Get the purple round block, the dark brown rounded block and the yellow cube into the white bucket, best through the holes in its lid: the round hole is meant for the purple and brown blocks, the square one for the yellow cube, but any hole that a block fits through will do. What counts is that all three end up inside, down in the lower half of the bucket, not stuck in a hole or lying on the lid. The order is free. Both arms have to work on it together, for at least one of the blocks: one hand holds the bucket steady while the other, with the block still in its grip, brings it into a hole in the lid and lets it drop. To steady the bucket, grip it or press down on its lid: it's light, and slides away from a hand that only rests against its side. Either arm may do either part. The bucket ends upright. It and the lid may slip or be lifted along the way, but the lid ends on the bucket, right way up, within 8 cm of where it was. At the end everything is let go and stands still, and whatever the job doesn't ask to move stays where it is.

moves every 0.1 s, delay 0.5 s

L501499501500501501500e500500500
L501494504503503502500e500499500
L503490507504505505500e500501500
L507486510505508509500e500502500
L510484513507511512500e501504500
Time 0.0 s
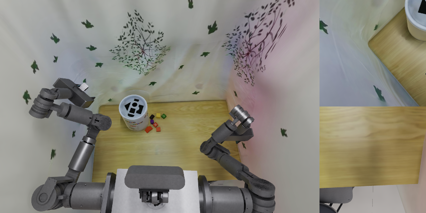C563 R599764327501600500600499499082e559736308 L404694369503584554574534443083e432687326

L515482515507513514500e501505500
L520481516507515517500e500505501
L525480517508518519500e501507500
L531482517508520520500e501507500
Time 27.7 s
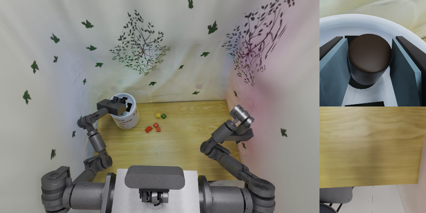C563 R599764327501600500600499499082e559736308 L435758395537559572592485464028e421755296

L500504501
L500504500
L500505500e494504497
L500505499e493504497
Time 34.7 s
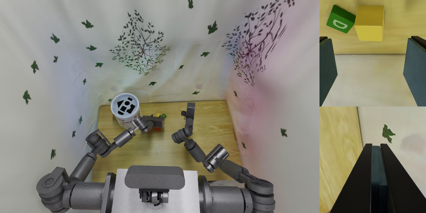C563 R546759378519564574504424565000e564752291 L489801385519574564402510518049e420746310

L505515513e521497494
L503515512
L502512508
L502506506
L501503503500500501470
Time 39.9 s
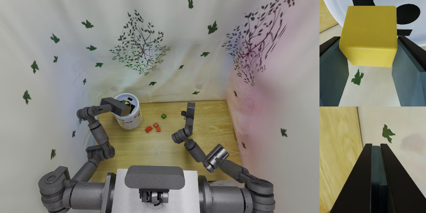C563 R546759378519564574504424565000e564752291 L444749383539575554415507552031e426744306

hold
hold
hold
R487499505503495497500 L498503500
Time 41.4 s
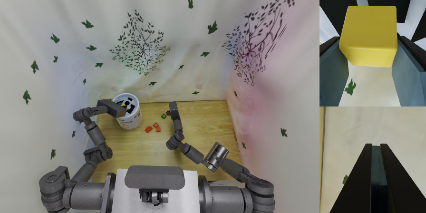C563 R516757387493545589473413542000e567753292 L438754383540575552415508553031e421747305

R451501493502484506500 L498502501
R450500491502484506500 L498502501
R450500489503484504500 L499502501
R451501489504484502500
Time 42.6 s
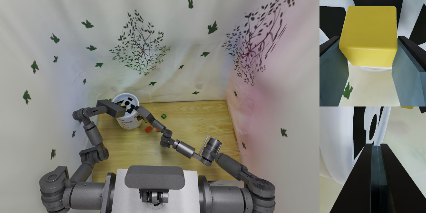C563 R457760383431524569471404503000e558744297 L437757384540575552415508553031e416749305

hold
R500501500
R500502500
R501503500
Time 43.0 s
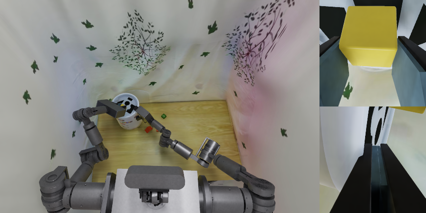C563 R455762384431523569471404504000e554744295 L437757384540575552415508553031e416749305

R500503500
R500503500
R500502500
hold
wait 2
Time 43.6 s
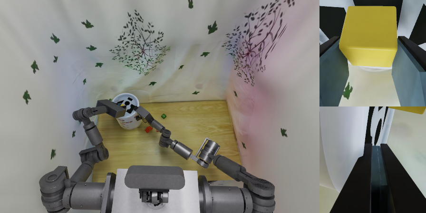C563 R455762384431523569472404503000e554744295 L437757384540575552415508553031e416749305

hold
hold
hold
hold
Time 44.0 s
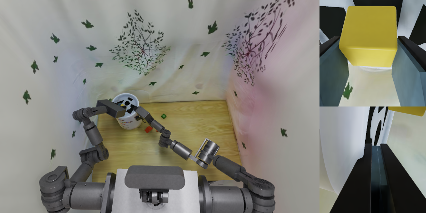C563 R455763384431523569472404503000e553744294 L437757384540575552415508553031e416749305

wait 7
L499502501500501500490
L499503502
L499503502
L499503502500501500490
L499504502
L500505501
L500506500
L500506500
L500506499
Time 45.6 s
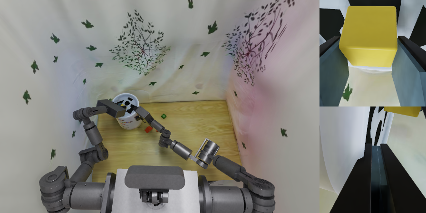C563 R455763384431523569472404503000e553744294 L437758385540575552416508554031e415749305

L500506499
L500503500
hold
hold
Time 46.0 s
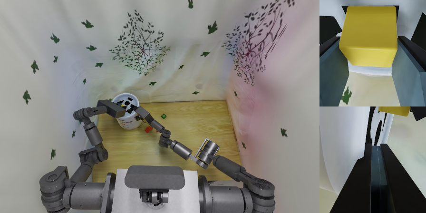C563 R455763384431523569472404503000e553744294 L436760385541575552416508554031e415750304

hold
L500500500500500500514
L500500500500500500513
L500500500500500500505
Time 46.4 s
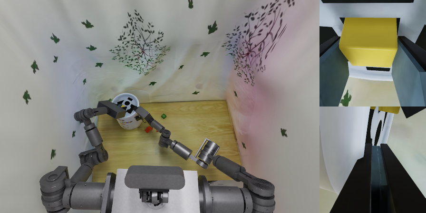C563 R455763384431523569472404503000e553744294 L436762385541576551416508554031e415751303

hold
hold
R500501500
hold
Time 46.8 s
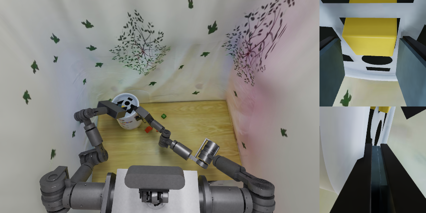C563 R455763384431523569472404503000e553744294 L436762385541576551416508554040e415751303

hold
R501487499500500500514 L501487498
R502473498500500500505 L502475496
R516472484501499500512 L507464491501500500509
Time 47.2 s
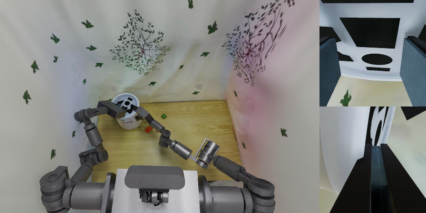C563 R455763384431523569472404503000e553744294 L436762385541576551416508554043e415751303

R532478470501500500514 L511457486501500500509
R531485471501500500517e546504514 L510464486500500500511
R526490478500499500511e536499513 L508471489501500500508
R512495488 L505484494
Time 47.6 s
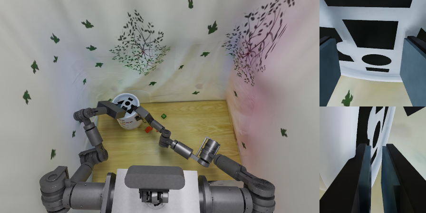C563 R455760383431524569472404505005e557743297 L437760384541576550416509554043e415750304

R503499499 L501496499
hold
hold
hold
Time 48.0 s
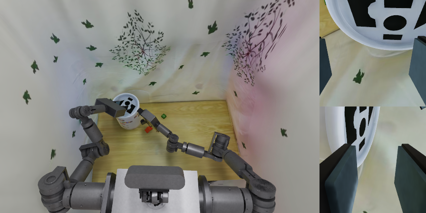C563 R466752372431524569472404505027e574744303 L440744378541576551416509554058e418744310

hold
hold
hold
hold
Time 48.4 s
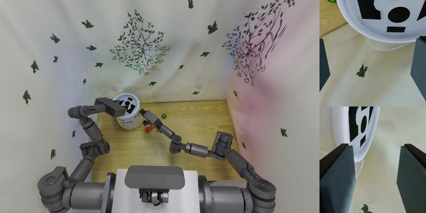C563 R468751371431524568471404504029e578744304 L441741377541575552416508554059e419742311

hold
hold
hold
hold
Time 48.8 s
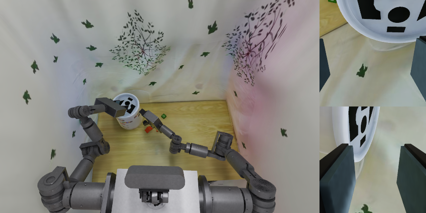C563 R468751371431524568471404504029e578744304 L441741377541575552416508554059e419742311

hold
hold
hold
hold
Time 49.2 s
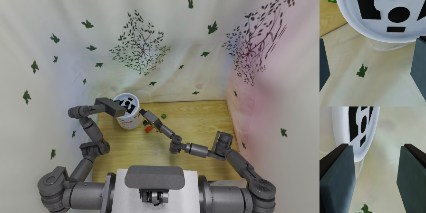C563 R468751371431524568471404504029e578744304 L441741377541575552416508554059e419742311

done
